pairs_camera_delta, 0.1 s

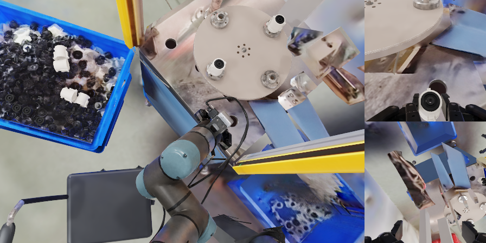R 612 -6 365, -24 -27 93, -96 22 -19, 88. L 122 2 805, 43 -26 87, 64 76 -9, 37. Camera 821, 11 -20 -97

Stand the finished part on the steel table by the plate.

L: position x=-1 y=+1 z=+5 grip=-37
